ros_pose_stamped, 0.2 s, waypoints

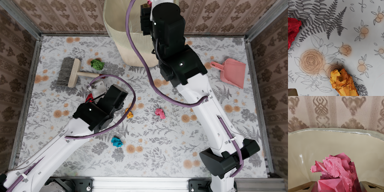R 597 -39 361, 96 16 -21, 17 -99 0, 34. L 360 145 103, 46 18 -87, 43 -90 3, 70. Camera 214 -14 750, 25 0 -97, 1 -100 0
right_pose: {position: {x: 0.5972, y: -0.0386, z: 0.3609}, orientation: {x: -0.775, y: -0.066, z: -0.626, w: 0.053}}
right_gripper: {position: 0.0335}
left_pose: {position: {x: 0.3598, y: 0.1455, z: 0.1032}, orientation: {x: -0.943, y: -0.216, z: -0.251, w: 0.040}}
left_gripper: {position: 0.0696}

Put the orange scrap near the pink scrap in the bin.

right_pose: {position: {x: 0.5992, y: -0.0367, z: 0.3559}, orientation: {x: -0.775, y: -0.069, z: -0.626, w: 0.052}}
right_gripper: {position: 0.0000}
left_pose: {position: {x: 0.3416, y: 0.1151, z: 0.0884}, orientation: {x: -0.876, y: -0.407, z: -0.234, w: 0.108}}
left_gripper: {position: 0.0703}
